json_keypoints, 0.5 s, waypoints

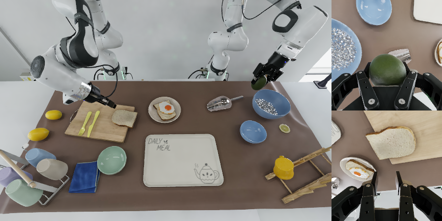R 492 -285 175, -24 38 -89, -55 -81 -19, 34. L 405 463 226, 20 -32 -93, 3 -94 34, 65. Camera 981 -35 795, -59 3 -81, 3 100 1
{"right": {"points": [521.2, -330.1, 282.7, 507.2, -262.7, 180.7, 477.3, -306.6, 170.2]}, "left": {"points": [381.3, 501.8, 337.2, 406.1, 422.7, 240.5, 403.4, 502.9, 211.7]}}

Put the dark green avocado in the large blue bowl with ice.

{"right": {"points": [488.2, -450.8, 238.3, 487.3, -419.8, 119.2, 481.4, -474.0, 117.6]}, "left": {"points": [350.3, 595.5, 305.9, 379.3, 575.9, 189.0, 375.3, 620.5, 189.1]}}
